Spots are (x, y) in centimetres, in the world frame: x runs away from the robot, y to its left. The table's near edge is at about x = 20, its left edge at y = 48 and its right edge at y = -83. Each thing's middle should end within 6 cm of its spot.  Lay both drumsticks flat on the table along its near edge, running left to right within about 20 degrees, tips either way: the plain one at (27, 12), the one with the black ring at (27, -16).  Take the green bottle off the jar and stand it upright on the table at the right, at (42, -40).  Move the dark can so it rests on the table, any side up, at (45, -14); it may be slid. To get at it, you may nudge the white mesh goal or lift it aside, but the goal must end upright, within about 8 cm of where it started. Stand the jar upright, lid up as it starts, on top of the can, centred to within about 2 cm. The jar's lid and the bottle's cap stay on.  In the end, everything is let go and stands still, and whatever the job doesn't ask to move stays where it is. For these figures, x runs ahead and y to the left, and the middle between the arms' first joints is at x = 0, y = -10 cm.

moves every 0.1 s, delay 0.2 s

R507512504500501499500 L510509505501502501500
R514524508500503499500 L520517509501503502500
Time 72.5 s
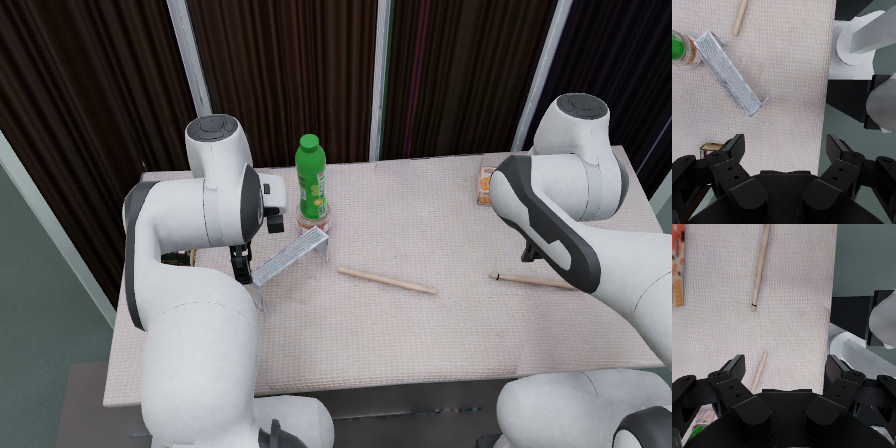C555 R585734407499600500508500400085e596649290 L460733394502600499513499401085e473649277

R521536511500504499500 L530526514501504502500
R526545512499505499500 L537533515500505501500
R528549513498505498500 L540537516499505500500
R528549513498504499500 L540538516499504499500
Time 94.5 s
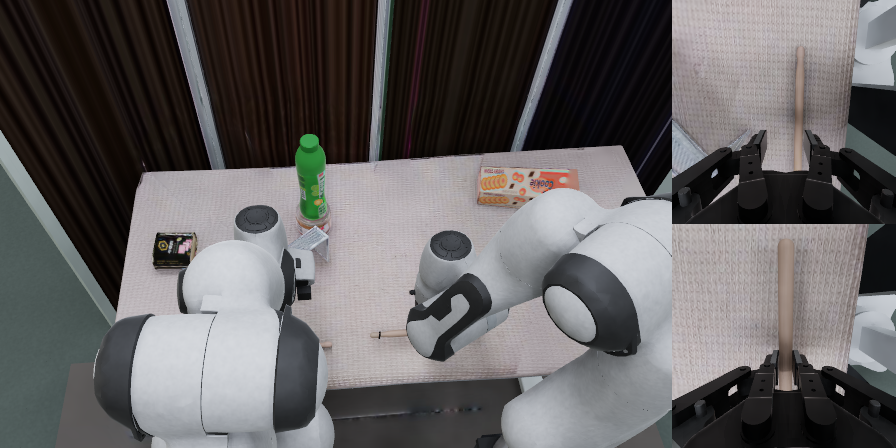C555 R547797392500600501509501400014e583642338 L470782391501600499509499400040e472641306

R479517496
R484520498
R487519500
R489518501
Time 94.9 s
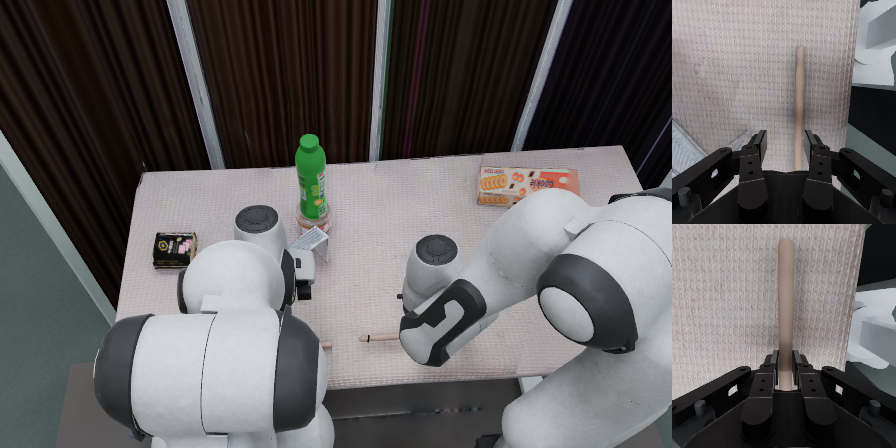C555 R542799390501600501510501400014e581643340 L470782391501600499509499400040e472641306

R491517502
R492517503
R492517502
R492517502
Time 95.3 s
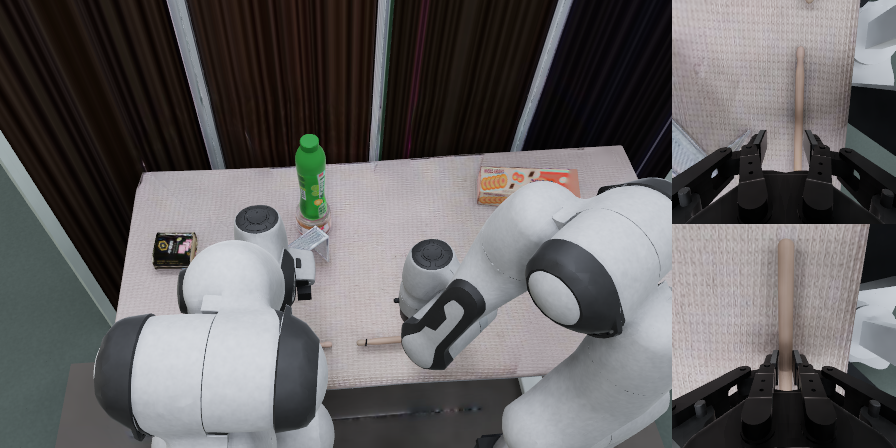C555 R541802390501600500510500400014e579644345 L470782391501600499509499400040e472641306

R491514502
R491511502
R491509502
R492507502
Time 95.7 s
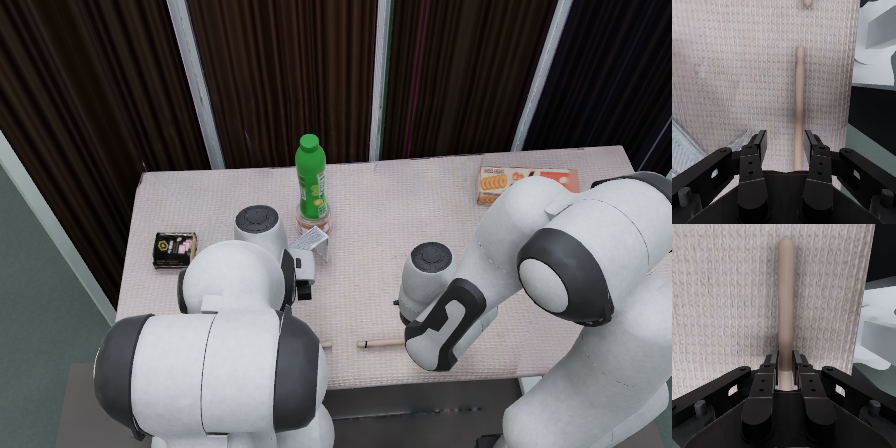C555 R541805390501600500510500400014e578645348 L470782391501600499509499400040e472641306

R493506502
R493506502
R494506501
R495505501
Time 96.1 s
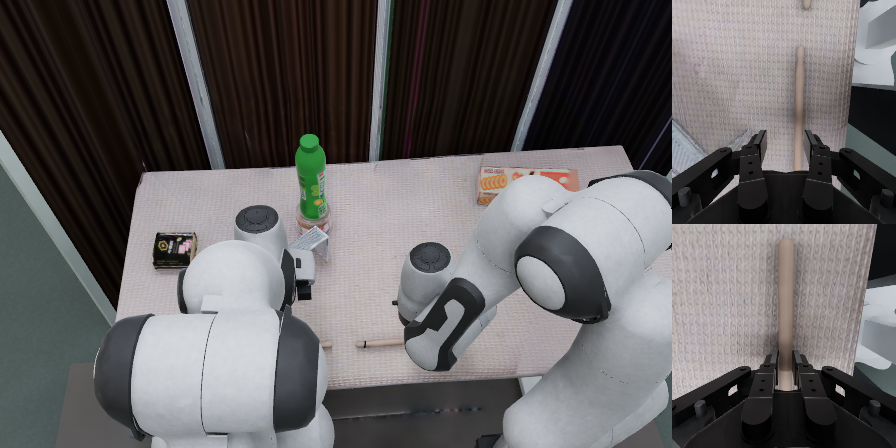C555 R540805390500600500509500400014e577646350 L470782391501600499509499400040e472641306

R497504500
R499502500
hold
hold
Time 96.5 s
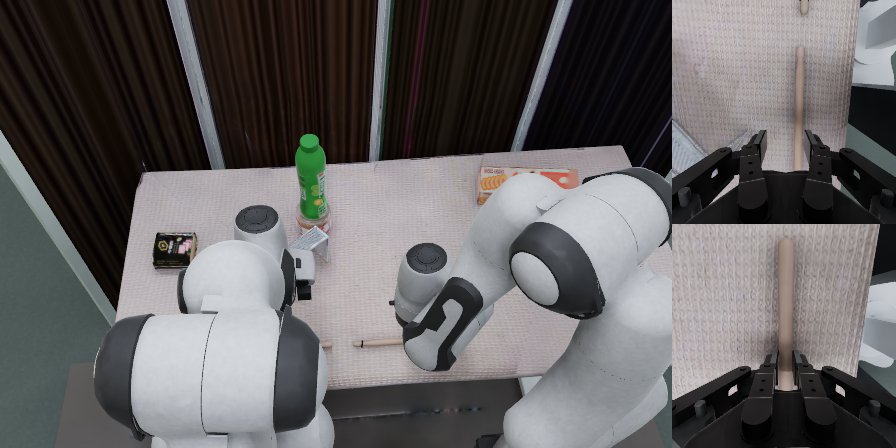C555 R539806390500600500508500400014e577647351 L470782391501600499509499400040e472641306

hold
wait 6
R500502500499500500540
R500502500499500500540
R500502500499500500540
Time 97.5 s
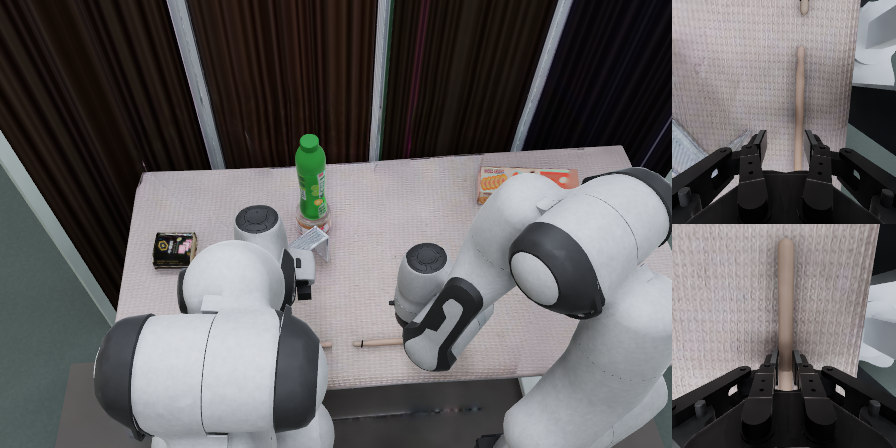C555 R539806390500600500508500400019e576647351 L470782392501600499509499400040e472641306

R500500500500500500540
R501499498500500500536
R501498499500500500528
R501497500500500500520
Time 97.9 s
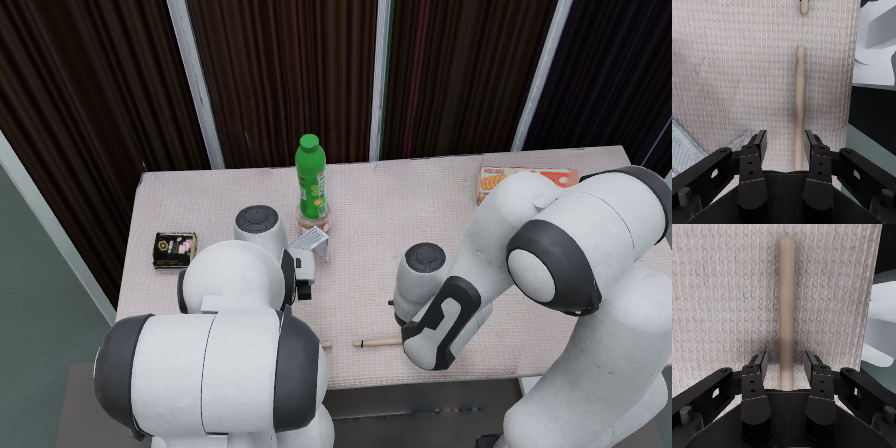C555 R539807390501600499508499400052e576647352 L470782392501600499509499400040e472641306

R500497500500500500511
R501497500
R502497501
R502497501
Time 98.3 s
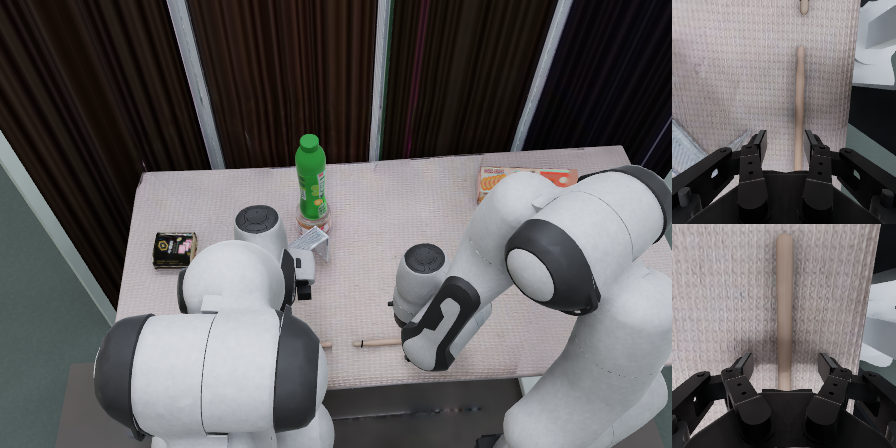C555 R539807390500600499508499400067e576647352 L470782392501600499509499400040e472641306

R502497501
R502497501
R502497501
R502497500
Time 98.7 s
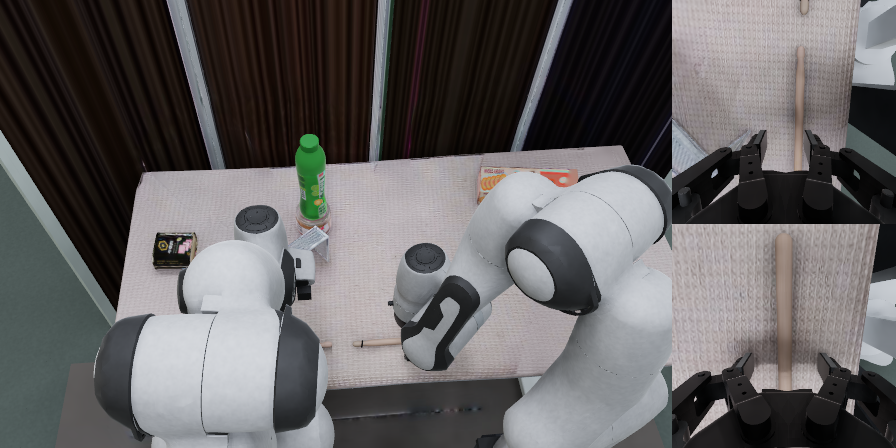C555 R539807390500600499507499400067e576647352 L470782392501600499509499400040e472641306

R502498499
R502499498
R502500498
R502500498
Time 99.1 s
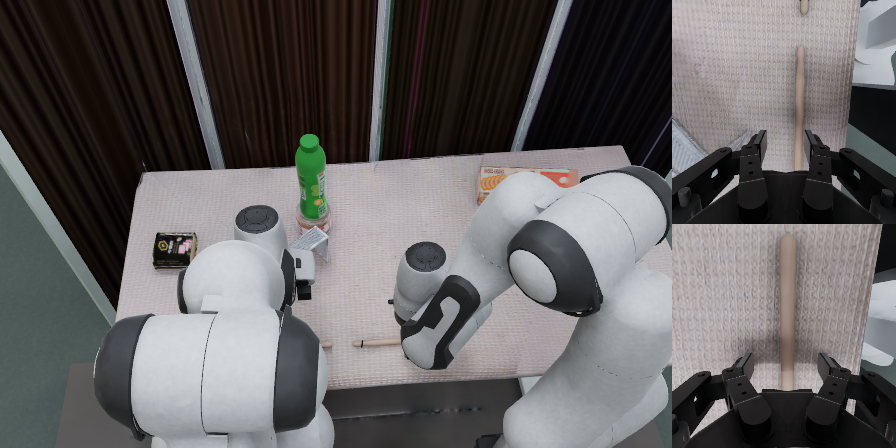C555 R539806391500600499508499400067e576647352 L470782392501600499509499400040e472641306

R501488498
R501475499
R500462502
R501454505502499501500
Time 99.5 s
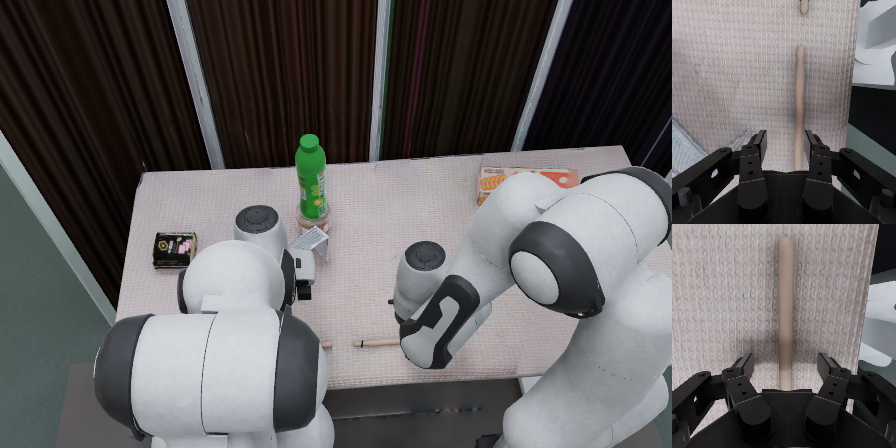C555 R539804390501600497507497400067e578645346 L470782391501600499509499400040e472641306

R502450511503499501500
R503450514502499502500
R503450517
R501451519501500503500
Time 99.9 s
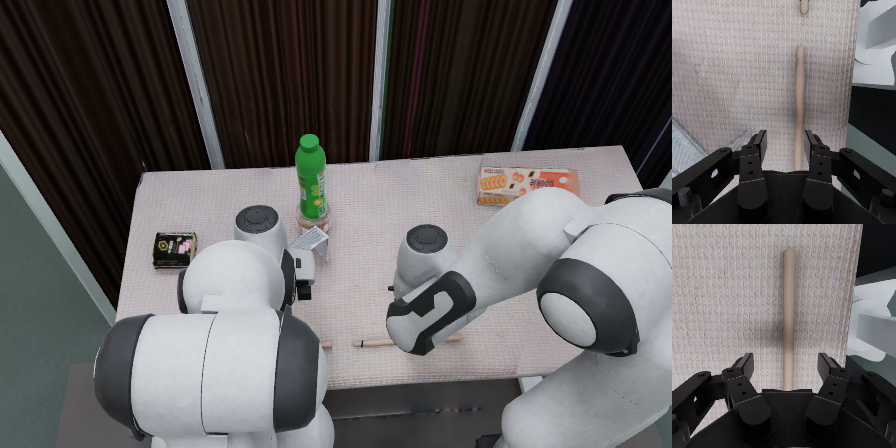C555 R539791393500600498508498400067e583642333 L470782391501600499509499400040e472641306

R499452521501500503500
R498452522501500504500
R497453522500500503500
R497453523500500503500
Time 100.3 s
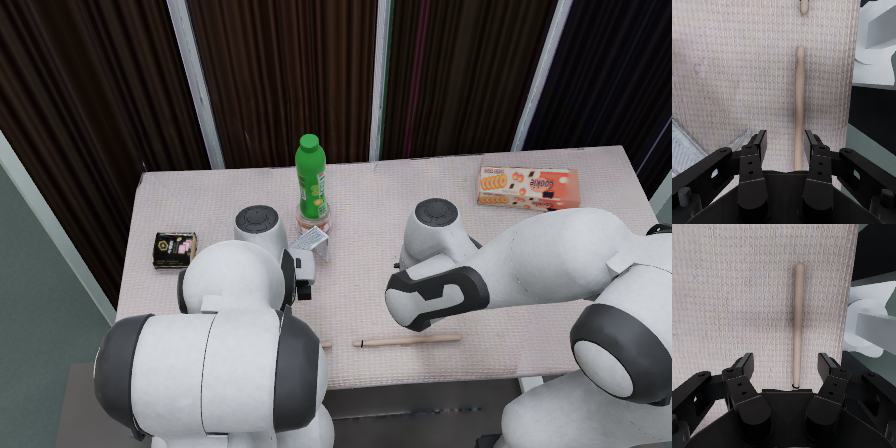C555 R539777398497600499509499400067e589641321 L470782391501600499509499400040e472641306

R497453523500500503500
R497454524500501503500
R498454524500501503500
R498454525499501503500
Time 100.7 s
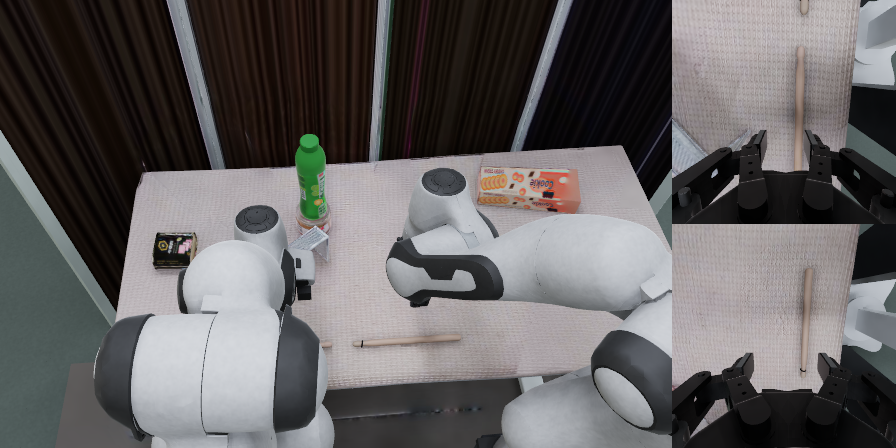C555 R538765403495600499509500400067e592641315 L470782391501600499509499400040e472641306

R498454525499501503500
R498454525499500503500
R499455526499500503500
R499455526499501503500
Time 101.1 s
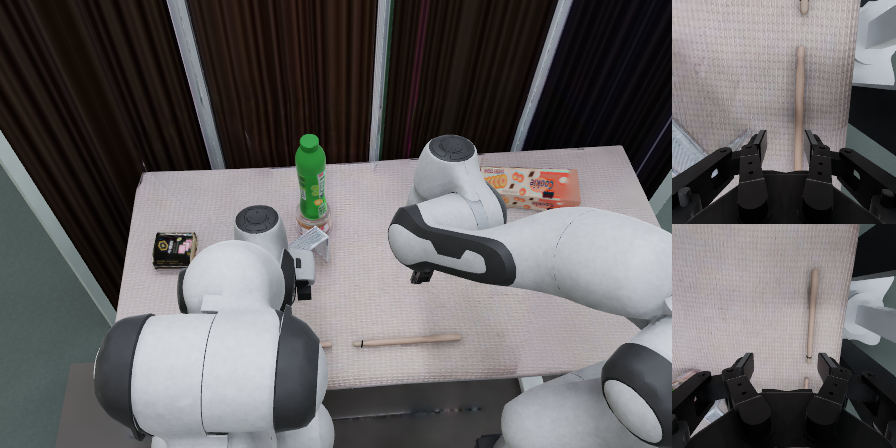C555 R538752408492600499509500400067e594642312 L470782391501600499509499400040e472641306

R498457528499501503500
R497458530499501503500
R493461534499501503500
R490464538499501503500
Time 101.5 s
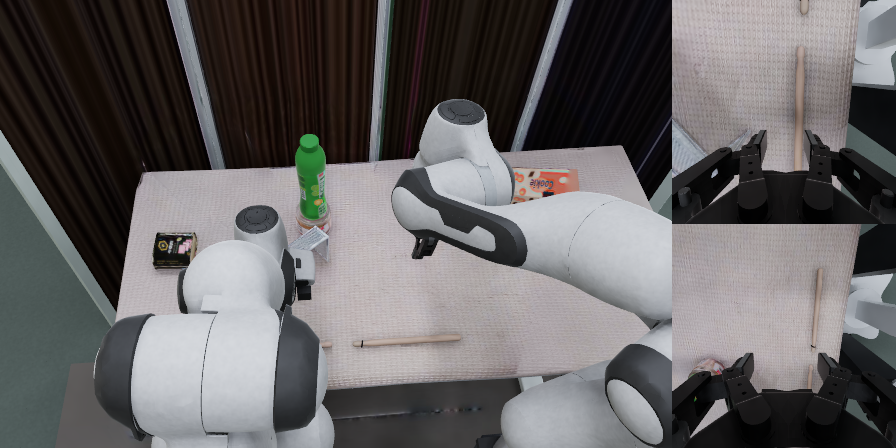C555 R537737415489599499509500400067e595642311 L470782391501600499509499400040e472641306

R486472544498501503500
R482479549498501503500
R479488553497501503500
R476494556497501503500
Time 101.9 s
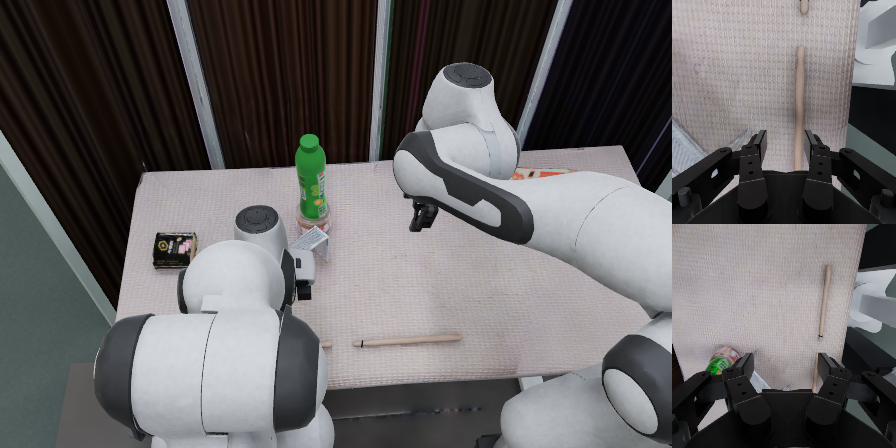C555 R534726423486599501509502400067e593641316 L470782391501600499509499400040e472641306

R474500557497501503500
R472504557497501502500
R470506556497501502500
R468507555497501502500
